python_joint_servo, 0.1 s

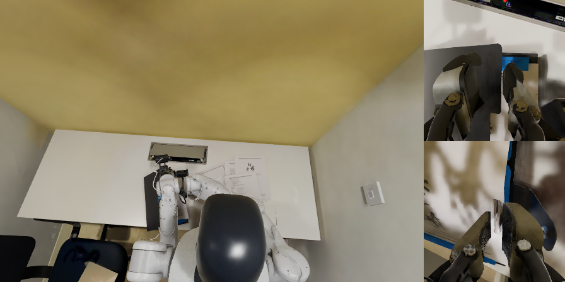R joints -30 -105 7 -52 -4 43 53, 328 218 51, -4 34 -94, 27 -90 -34, 10. L joints 84 -97 -94 -117 105 6 -75, 438 319 162, 59 28 -76, 29 -95 -12, 20. Camera 75 31 1362, 43 3 -90, 7 -100 0
right.servo_j([-0.532, -1.830, 0.127, -0.902, -0.063, 0.755, 0.931])
right.gripper.move(0.010)
left.servo_j([1.471, -1.691, -1.642, -2.046, 1.840, 0.103, -1.317])
left.gripper.move(0.020)

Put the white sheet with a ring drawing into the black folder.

right.servo_j([-0.555, -1.863, 0.124, -0.858, -0.073, 0.736, 0.895])
right.gripper.move(0.007)
left.gripper.move(0.017)
